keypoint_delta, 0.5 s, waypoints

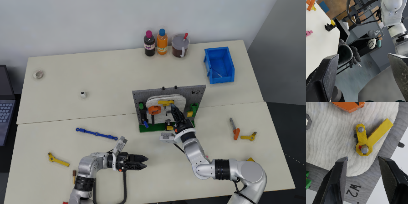R 63 744 336, -31 11 94, -39 -92 -2, 38. L -50 838 169, 100 -2 -6, -5 -84 -54, 61. Camera 1017, -2 90 44, 100 2 0

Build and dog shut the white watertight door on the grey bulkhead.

R503498485502502501498494500 L500500500500496497500504503
